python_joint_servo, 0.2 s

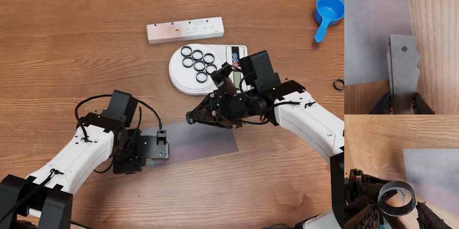R joints 20 96 55 -24 -51 31, 289 -5 115, -1 81 -58, -1 -58 -81, 30. L joints -18 88 42 -43 16 69, 205 134 40, -5 -27 -96, -100 -4 7, 17. Camera 21 46 901, 33 1 -94, -2 -100 -1
right.servo_j([0.355, 1.681, 0.968, -0.422, -0.897, 0.542])
right.gripper.move(0.030)
left.servo_j([-0.312, 1.531, 0.734, -0.744, 0.276, 1.203])
left.gripper.move(0.017)

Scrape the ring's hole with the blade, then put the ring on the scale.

right.gripper.move(0.000)
left.servo_j([-0.219, 1.716, 0.886, -0.624, 0.623, 1.303])
left.gripper.move(0.000)
